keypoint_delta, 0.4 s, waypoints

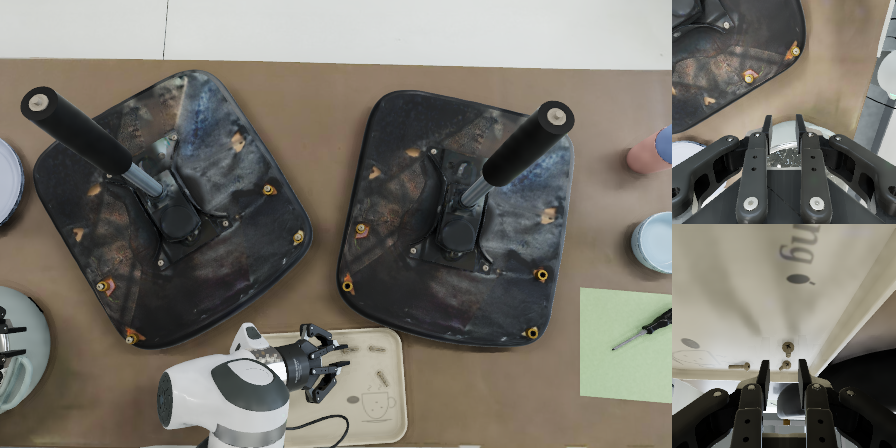R 22 837 -121, 70 72 5, -10 2 99, 27. L -425 601 -68, 1 100 0, 6 0 -100, 26. Camera 874, 1 99 15, 100 -1 0

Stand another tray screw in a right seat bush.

R502500503502498505504496497 L500500500500500504500500495
